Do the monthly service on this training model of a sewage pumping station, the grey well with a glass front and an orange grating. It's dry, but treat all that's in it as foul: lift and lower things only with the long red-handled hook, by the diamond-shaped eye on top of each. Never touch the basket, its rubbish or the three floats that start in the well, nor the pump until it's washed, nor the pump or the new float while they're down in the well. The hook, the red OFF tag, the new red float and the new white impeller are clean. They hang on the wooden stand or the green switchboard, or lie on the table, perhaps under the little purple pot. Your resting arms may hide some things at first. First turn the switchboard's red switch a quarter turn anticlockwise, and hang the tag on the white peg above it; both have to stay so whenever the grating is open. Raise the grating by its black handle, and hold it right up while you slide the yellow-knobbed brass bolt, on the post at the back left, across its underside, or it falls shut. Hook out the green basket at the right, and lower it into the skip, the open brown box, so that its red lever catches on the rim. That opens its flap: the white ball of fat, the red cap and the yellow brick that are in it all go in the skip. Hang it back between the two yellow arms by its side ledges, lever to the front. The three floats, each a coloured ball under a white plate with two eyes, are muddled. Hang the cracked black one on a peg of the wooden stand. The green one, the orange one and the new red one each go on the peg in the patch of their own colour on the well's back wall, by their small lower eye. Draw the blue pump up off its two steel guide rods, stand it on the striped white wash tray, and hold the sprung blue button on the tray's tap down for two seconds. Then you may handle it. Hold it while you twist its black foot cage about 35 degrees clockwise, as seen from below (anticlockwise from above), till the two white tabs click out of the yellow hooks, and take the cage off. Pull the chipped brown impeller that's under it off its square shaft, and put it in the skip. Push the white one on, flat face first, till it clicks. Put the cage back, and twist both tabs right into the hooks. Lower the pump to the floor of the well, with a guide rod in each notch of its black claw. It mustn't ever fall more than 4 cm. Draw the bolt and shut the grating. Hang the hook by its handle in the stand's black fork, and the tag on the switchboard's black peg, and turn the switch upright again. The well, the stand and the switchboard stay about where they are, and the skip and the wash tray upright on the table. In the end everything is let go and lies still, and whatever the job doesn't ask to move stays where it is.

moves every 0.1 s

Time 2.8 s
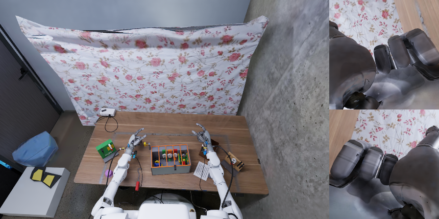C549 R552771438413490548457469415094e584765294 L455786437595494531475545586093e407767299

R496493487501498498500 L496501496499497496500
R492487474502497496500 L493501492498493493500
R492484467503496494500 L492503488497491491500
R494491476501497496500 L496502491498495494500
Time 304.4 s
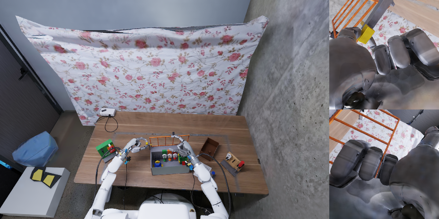C549 R505746392401501516484488402090e581770263 L462772406594534506494500600016e398766284

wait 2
L497500499
L494500499
L492500499
L491500499
L491500499
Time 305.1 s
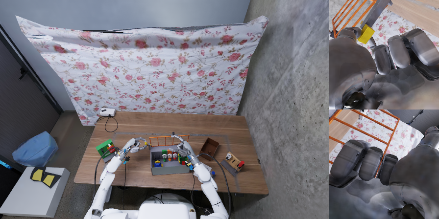C549 R505746392401501516484488402090e581770263 L460772406594534505494500600016e397766284

L491500499
L494500499
L497500499
hold
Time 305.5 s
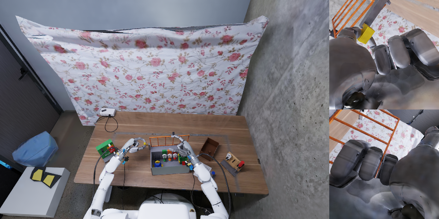C549 R505746392401501516484488402090e581770263 L458772406594534505494500600016e397765284

hold
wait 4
L499500500500500500540
L499500500500500500540
L499500501500500500540
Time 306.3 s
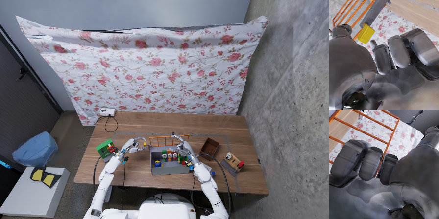C549 R505746392401501516484488402090e581770263 L458772406594534505494500600053e396765283

L499500501500500500540
L500500501500500500532
L500499501500500500515
hold
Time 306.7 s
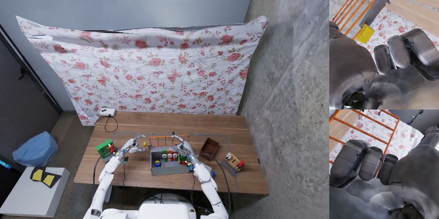C549 R505746392401501516484488402090e581770263 L458772406594534505494500600090e396765283

hold
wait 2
L486495499
L472490497
L475493499
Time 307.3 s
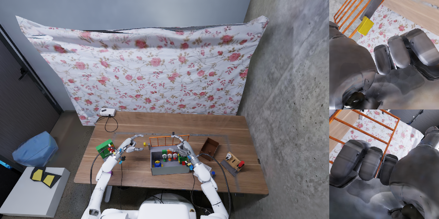C549 R505746392401501516484488402090e581769263 L452769406594534505495500600090e394764283

L478500497496496496500
L476503494491493491500
R501504486 L475507491490492490500
R503508472 L480507490491492491500
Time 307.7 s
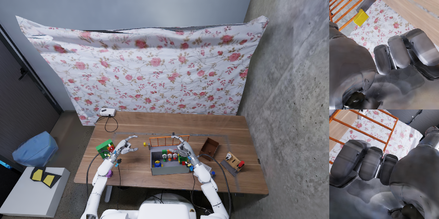C549 R505745389401500516484489402090e581769261 L443770404596524510486512598090e393763276

R503512471 L486507492492494493500
R503517471 L485507492492494493500
R504519468 L482507491491493491500
R503520472 L484508491492493493500
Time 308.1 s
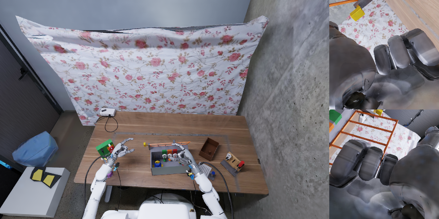C549 R506750377401500516484489402090e581766249 L436772402597515517479526594090e392762268

R503523474 L484509490492493493500
R503525472 L481507490492493492500
R503525476 L483508490493494493500
R503528478 L482508490492494493500
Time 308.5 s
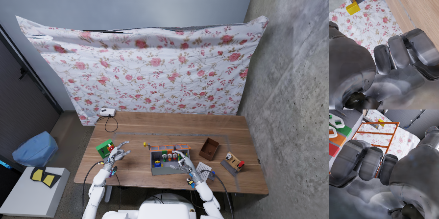C549 R506757368401501516484489402090e581763241 L430775399597509524475537589090e392761261

R503530477 L480509490491492492500
R502529480 L482509491492493494500
R501531482 L482509490492494493500
R501534482 L479509490491493492500
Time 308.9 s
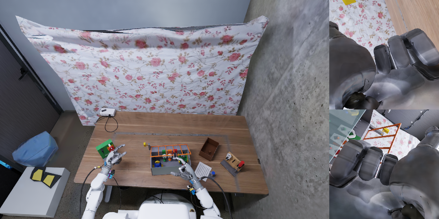C549 R507767360401501516484489402090e579761236 L421779396594501533471552580090e393759254

R501532484 L482509491492493493500
R500533486 L482508491492493493500
R500536487 L480509490491493492500
R499534489 L481509491492494494500
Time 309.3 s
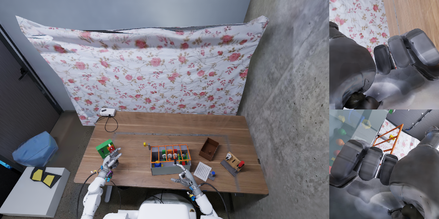C549 R508780355401501517483488402090e576762235 L413782393590496542470565570090e393757249

R499533493 L479510492491493493500
R499534495 L476511492489491491500
R499531497 L474513491488490490500
R499523499 L474512492488490490500
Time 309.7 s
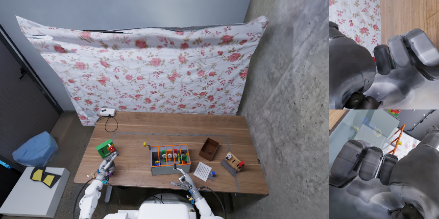C549 R508791353401501517483488402090e574765238 L404787391584492554472579555090e393756245

R499517497 L475512495487491490500
R499516495 L475511497487491490500
R505508483 L477509500487491490500
R511499473 L478508503488491491500
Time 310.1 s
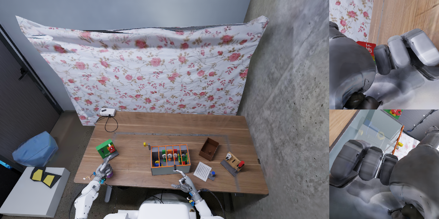C549 R509794350401501517483488402090e573765238 L395793390574492566479592534090e392755245

R518494467 L482506506489492492500
R520493471 L485505507491493493500
R517493475 L488503507493494494500
R510497484 L492502505496497497500
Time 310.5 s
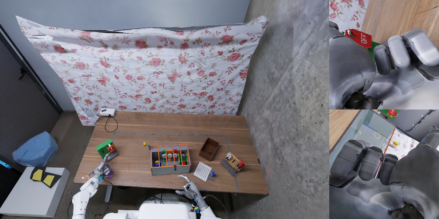C549 R515791340401501517483488402090e577759231 L390795392568494573486597521090e392757250

R504500492 L492503508494496495500e494500513
R501501498 L490505510491494493500
R500501499 L491504511492495494500
R500502498 L494503510494496495500
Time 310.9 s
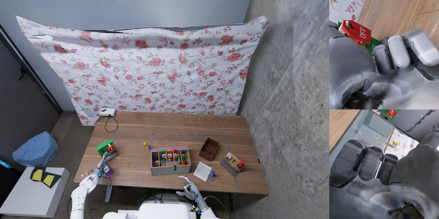C549 R516791339401501517483488402090e578758230 L388796395563497578492599511090e390757255

R500502498 L496503509495497496500
R500502498 L497502508496497497500
R500502499 L498502508496497497500
L498503508496497497500
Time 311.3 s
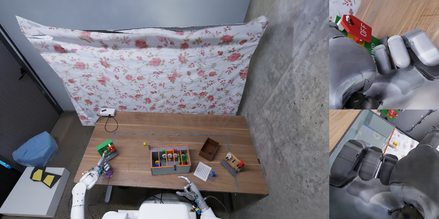C549 R516791339401501516484488402090e578758229 L386797399558499581498600503090e389758260

L498502508496498497500
L499502505498499498500
L499501503
L499502500
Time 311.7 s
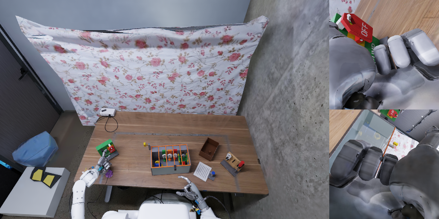C549 R516791339401501516484488402090e578758229 L386798400557499582500600501090e389759263

hold
hold
L504501507499499500500
L507500512500498500500
L510497515
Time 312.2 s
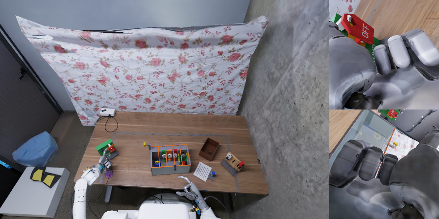C549 R516791339401501516484488402090e578758229 L387798403556500583500600500090e390759265

L509498512500499500500
L506498508
L506498506e496497502
L506499506e495495502
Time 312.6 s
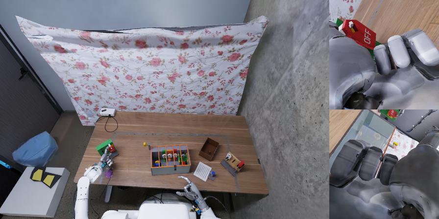C549 R516791339401501516484488402090e578758229 L389797407555500584500600500090e390760268

L506500506
L507501506
L505500507
L503500505
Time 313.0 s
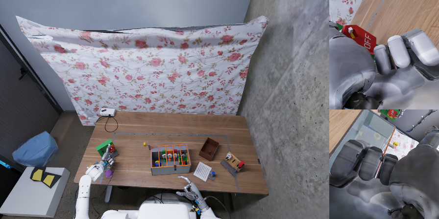C549 R516791339401501516484488402090e578758229 L391797409555500583500600500090e389759269

L501500503e496496500
Le496496498
hold
L501503498
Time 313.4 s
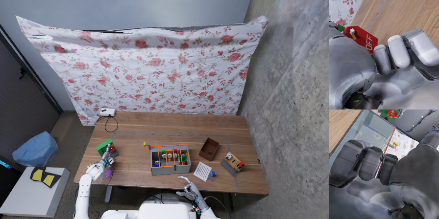C549 R516791339401501516484488402090e578758229 L391797410555500583500600500090e388759270

L501502499
hold
hold
hold
hold
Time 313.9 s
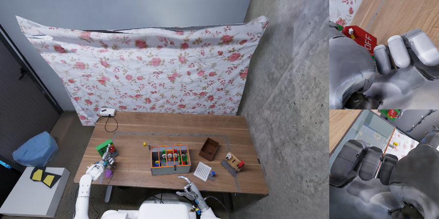C549 R516791339401501516484488402090e578758229 L392797409555500583500600500090e388759270

L500500500500499500460
L500500500500499500460
L501500499500500500460
L502501499500501500460
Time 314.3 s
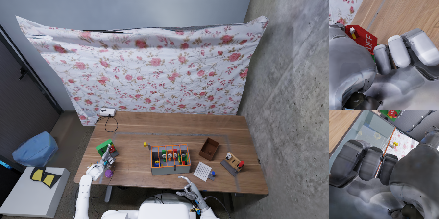C549 R516791339401501516484488402090e578758229 L391797409554500584500600500072e388759270

L501501499500501500460
L501501499500500500460
L501498499
L501496500499501500490
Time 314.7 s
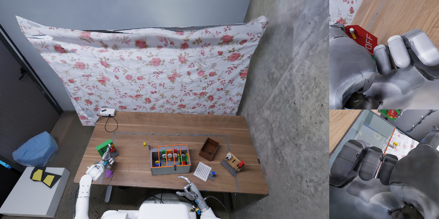C549 R516791339401501516484488402090e578758229 L391797409555500584500600500072e388759269

L503495497
L505494494
L507494492e495494488
L508495491e494492487
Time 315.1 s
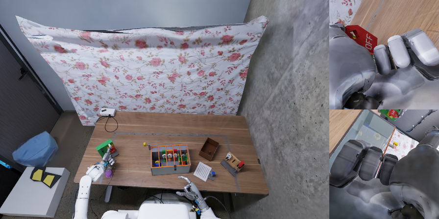C549 R516791339401501516484488402090e578758229 L394795406556500583500600499072e388757266

L508496483
L508496475
L493496475
L482497480e491484479
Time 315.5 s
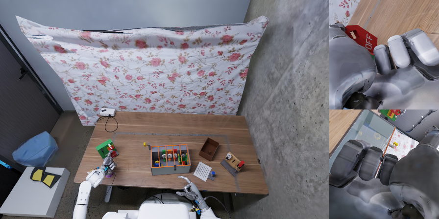C549 R516791339401501516484488402090e578758229 L395795398556500583501600499072e387755258

L477497485e489483485
L480499488
L486499493
L487497498501500500490
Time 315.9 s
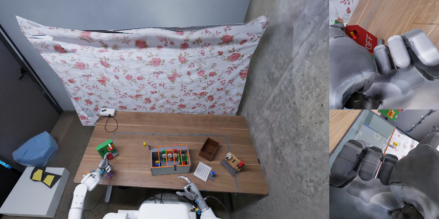C549 R516791339401501516484488402090e578758229 L390795394556501583500600499072e384751254

L487497500
L485497501
L487497501
L488497501e494492501
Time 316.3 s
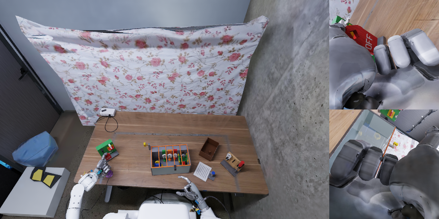C549 R516791339401501516484488402090e578758229 L387795393557500582501600499072e383750255

L488497501e493492501
L488498501
L491497501
L495497502
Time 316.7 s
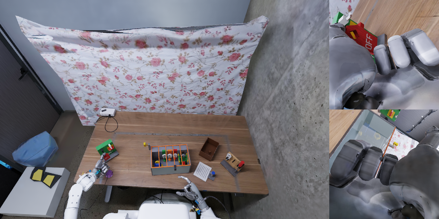C549 R516791339401501516484488402090e578758229 L384795393557500582500600499072e382748255

L496497502
L496497502
L497497502
L497497502
L497497502
L498497501
L499498501
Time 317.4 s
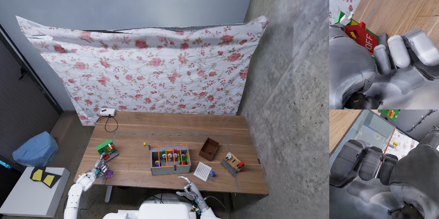C549 R516791339401501516484488402090e578758229 L383795394556500583500600500072e382748255

hold
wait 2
L497500503502499501490
L494499506504497502490
L494501507503498501490
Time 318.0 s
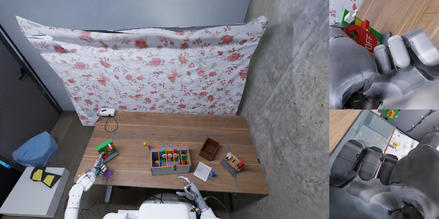C549 R516791339401501516484488402090e578758229 L381794395554498584499600503072e382749255

L496503507502499500490
L496503505
L496503504
L496503505
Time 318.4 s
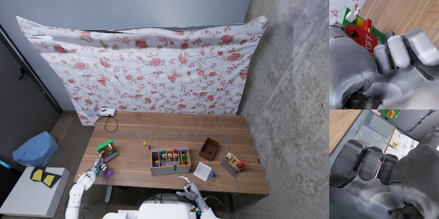C549 R516791339401501516484488402090e578758229 L380795398554497584499600505072e383750257

L495503505
L496505504
L497507503
L499507502
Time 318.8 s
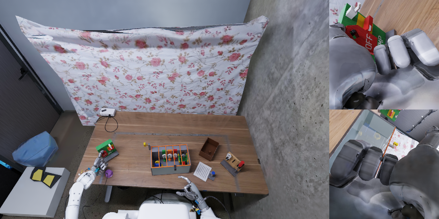C549 R516791339401501516484488402090e578758229 L379796399554497584499600505072e382750259

L500504500
hold
hold
hold
L499501500500500500524
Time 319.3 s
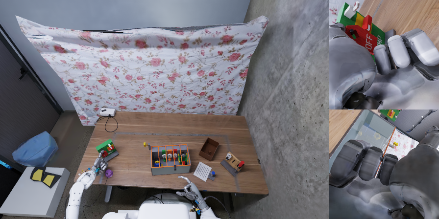C549 R516791339401501516484488402090e578758229 L379796399554497584499600505072e382750259

L499501500500500500524
L499501500499500500519
hold
hold
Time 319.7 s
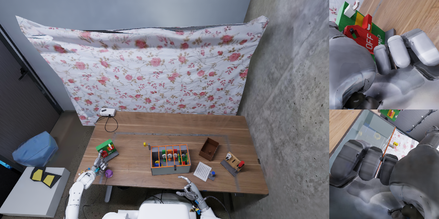C549 R516791339401501516484488402090e578758229 L379797399554497584498600504090e382750259

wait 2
L493501487
L486501474
L486502476
L494500476494498496500
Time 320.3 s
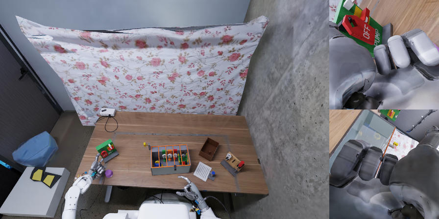C549 R516791339401501516484488402090e578758229 L375797393554497584499600504090e382748254

L502496473489497491500
L507494476489495488500
L511494483490493488500
L516496494495489488500
